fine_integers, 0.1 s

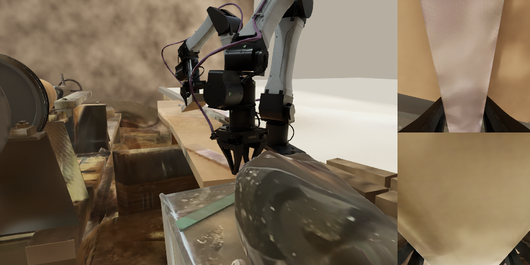R 148 -300 108, 2 46 -89, -100 8 2, 75. L 153 276 39, 1 11 -99, -95 -31 -4, 37. Camera 356 782 263, -19 -95 -25, -98 20 -1
14819,-29998,10781,-18681,20393,4808,7453,15290,27564,3897,-24638,17885,913,3713

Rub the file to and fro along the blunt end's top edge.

14796,-29997,10769,-18683,20393,4810,3408,14262,27264,3634,-24765,18189,1419,2634
